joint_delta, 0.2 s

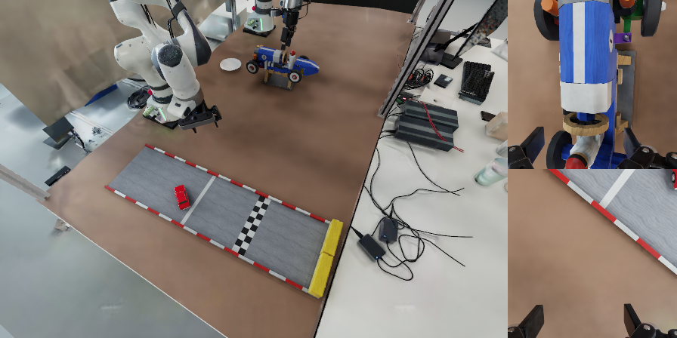R joints -30 -19 5 -156 14 131 13, 343 -650 183, -1 17 -99, -73 -67 -11, 88. L joints 5 24 -58 -120 18 145 114, 388 27 202, 2 -27 -96, -9 96 -27, 87. Camera 846 -1128 869, -28 48 -83, 87 49 -2

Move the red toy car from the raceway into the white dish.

R478557485528472542480500 L505502499495499515506501
